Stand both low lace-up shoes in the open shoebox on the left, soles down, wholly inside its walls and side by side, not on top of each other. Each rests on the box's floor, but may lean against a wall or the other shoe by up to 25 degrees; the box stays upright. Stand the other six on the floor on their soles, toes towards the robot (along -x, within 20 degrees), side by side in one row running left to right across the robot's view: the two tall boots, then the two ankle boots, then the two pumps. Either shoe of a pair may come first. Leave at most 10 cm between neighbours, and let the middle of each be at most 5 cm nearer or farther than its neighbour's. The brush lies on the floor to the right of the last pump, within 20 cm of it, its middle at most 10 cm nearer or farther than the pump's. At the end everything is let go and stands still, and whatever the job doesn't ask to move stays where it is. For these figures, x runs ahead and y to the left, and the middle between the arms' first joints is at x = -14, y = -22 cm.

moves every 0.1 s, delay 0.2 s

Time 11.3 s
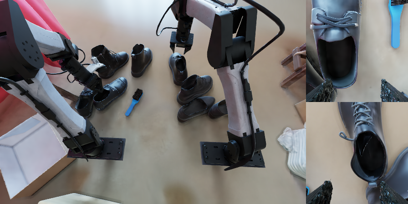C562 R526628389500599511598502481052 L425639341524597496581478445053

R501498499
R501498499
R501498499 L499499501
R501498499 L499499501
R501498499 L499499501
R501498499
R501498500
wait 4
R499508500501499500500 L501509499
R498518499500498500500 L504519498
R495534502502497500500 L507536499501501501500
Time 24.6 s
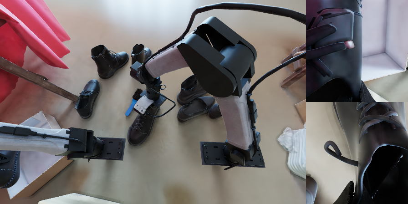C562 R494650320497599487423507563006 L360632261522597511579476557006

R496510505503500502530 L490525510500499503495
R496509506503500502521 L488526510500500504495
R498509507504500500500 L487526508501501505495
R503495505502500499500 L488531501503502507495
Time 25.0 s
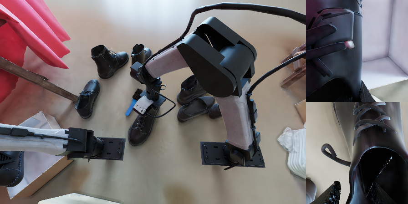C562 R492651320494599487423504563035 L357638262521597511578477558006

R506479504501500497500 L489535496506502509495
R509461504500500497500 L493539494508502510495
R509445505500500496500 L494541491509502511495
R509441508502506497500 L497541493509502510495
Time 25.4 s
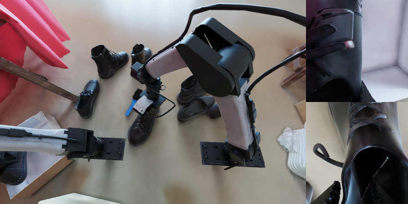C562 R493651320496599485423506564035 L356646261518598513579478557006

R510445509503512498500 L500539496508502509495
R523459508502526495505 L500533501506502507495
R533471509500539492505 L501527504505502505495
R544479509499549489507 L500521505504502504495
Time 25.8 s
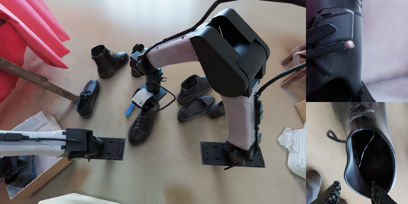C562 R494639323494599486430506571037 L358657258514597518579478557006

R552483507499555488505 L501518505504501502495
R556485505499556486507 L502513505504501502495
R556485506500557486500 L502510505504501502495
R554485507500557486505 L501508505503501503495
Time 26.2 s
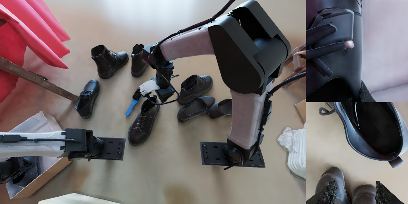C562 R509637326496599485482514597047 L358661258514597518579478557006

R555486506500557486500 L501508505503501503495
R555486506500556485500 L501508504503501503495
R555486505501556485500 L501508505503501503495
R554486505501556484500 L501507504503502502495
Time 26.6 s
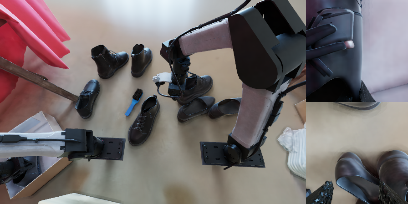C562 R524637330498599484540516591050 L358661258513597519579478557006

R554486504501556484500 L500506504
R555486505501556484500 L500505503
R555486504501556483500 L500505503
R555486503501556483500 L500505503
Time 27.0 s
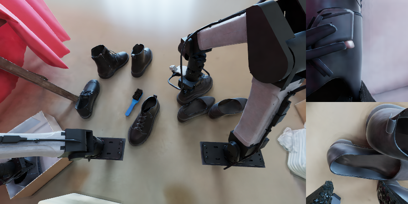C562 R537637333499599483580511559050 L358662258513597521579478557006

R555486502501555483500 L500505503
R555486502501555482500 L500505503
R555486502501556482500 L500505503
R555487503501556481500 L500504503
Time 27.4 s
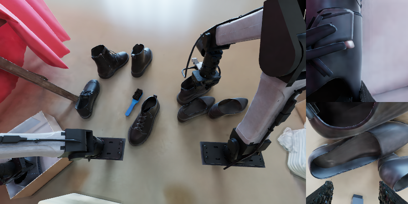C562 R552638336501598482600500506050 L358662258512597521579478557006

R554487506502556481500 L500504503
R554488508502555481500 L500504503
R554491507501554482500 L500504503
R550495505500548484500 L500504503
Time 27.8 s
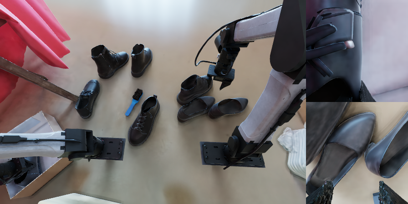C562 R567636340503599484586490451050 L358662258512597521579478557006

R547497504500542485500 L500504503
R537502503500530487500 L500504503
R531506503500521489500 L500504503
R521511499499511491500 L500504503
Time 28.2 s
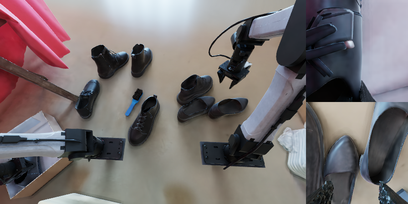C562 R580638343504598483555484418050 L358662258512597521579478557006

R516513497498504493500 L500504503
R512508498498501493500 L500504503
R510504497498500494500 L500504503
R510500497499500493500 L500504503
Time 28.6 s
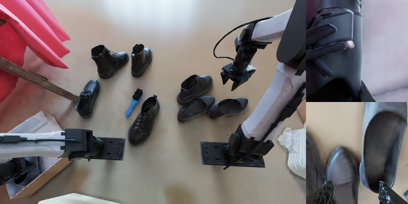C562 R583642342503598481547482414050 L358662258512597521579478557006

R510498497499500493500 L500504503
R510498497498500493500 L500504503
R510497498499500493500 L500504503
R509497498499500494500 L500504503
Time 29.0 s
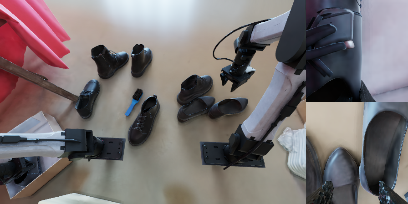C562 R584643342504598481547481414050 L359662258512597521579478557006

R506497499499500496500 L500504503
R504497500 L500504503
R501498500 L500504503
R500498500 L500504503
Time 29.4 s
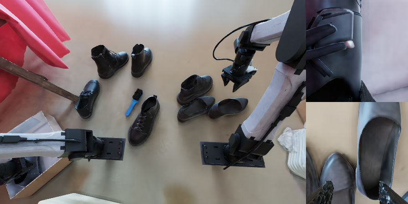C562 R586643342509598480546478414050 L359662258512597521579478556006

R499498501 L500504503
R499498501 L500504503
R499498501 L500504503
R499498501 L500504503
R499498501 L500504503
R499498501 L500504503
R499498501 L500504503
L500504503
L500504503
L500504503
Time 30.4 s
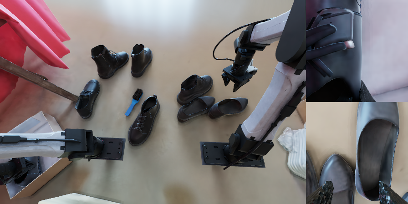C562 R586643342510598480546478414050 L359662258512597521580478556006

R499499498 L500504503
R499500499 L500504503
L500504503
L500504503
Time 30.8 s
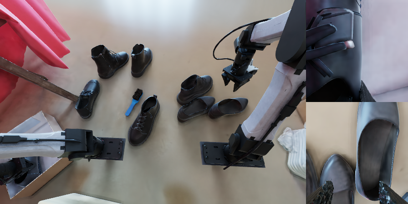C562 R586642342510598480546478414050 L359662258512597521580478556006

L500504503
R500509496 L500503503501501500523
R500519493 L500503503501501501523
R501537489502500500500 L500503503500500500517
R504552488503500500500 L502500501
R506557492504500500500 L504488498
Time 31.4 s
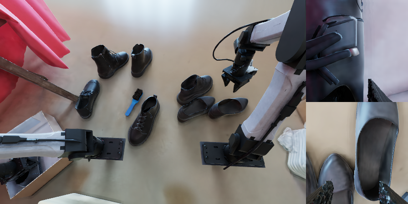C562 R586645340509597479546477414050 L358663259510597522580479556027

R508556498505500499500 L505478495499500496500
R507545502505499499500 L505462492500500496500
R505537503505498499500 L503447489500500496500
R504528500503498500500 L495442488499500500500
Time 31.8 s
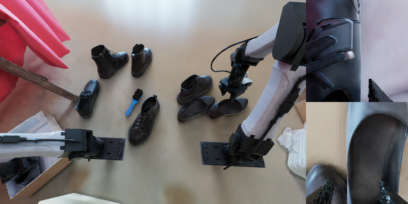C562 R587659335509597478544477413050 L359663260514596523580476555028

R502524495501499501500 L490442488498499503500
R501519494 L498450503498501507508
R500515494 L507457519497503509508
R500513494 L522460542497506511514
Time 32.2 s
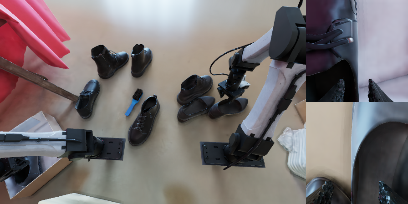C562 R588664336510598480544478413050 L356651258511597522581479554031

R500512494 L526463559497508514511
R499512494500499501460 L528468567496508516510
R499512494500499501460 L526472567496506518505
R499510495500499501468 L525477565495504518500
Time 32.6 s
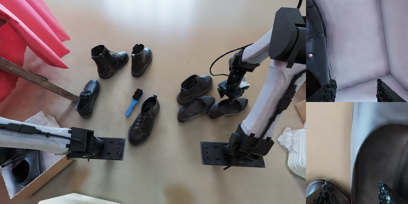C562 R588665336510598481545478413032 L368642276506598519590486541047

R500506497500500500488 L525480563494503519500
R500503496 L524482562494503519500
R500503496 L523483562494503520500
R500493495498500500500 L522484562494503520500
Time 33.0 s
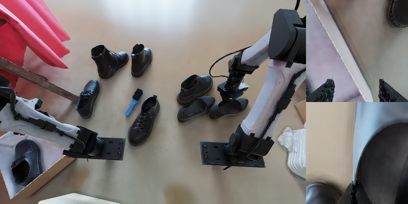C562 R587666336509598482546480413003 L382638301497599515597499523049

R500484493 L521485561495503519500
R499470492497500500498 L516485554497502518500
R499456490496500501498 L509484549499502516500
R500451495498500500498 L498484542501500514500
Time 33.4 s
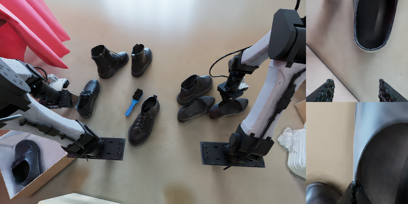C562 R587666335509598481546479413003 L396637322489599509599511503049

R501452503501500499498 L494484537503499512500
R501464504 L486492526505497511500
R501474503 L482500521506496509500
R501479503 L480508512503494507500
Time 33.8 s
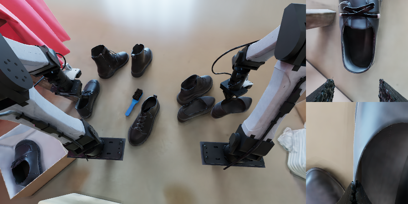C562 R587658334508598480545479413003 L400636333483598509598517495049

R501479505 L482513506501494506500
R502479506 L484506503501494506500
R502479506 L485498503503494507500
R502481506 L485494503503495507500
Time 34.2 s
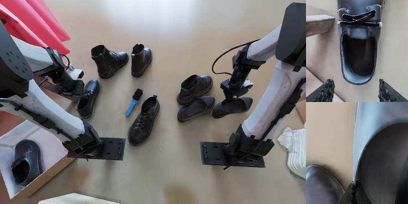C562 R587657333508597479545478414003 L399642335484598508598517494049

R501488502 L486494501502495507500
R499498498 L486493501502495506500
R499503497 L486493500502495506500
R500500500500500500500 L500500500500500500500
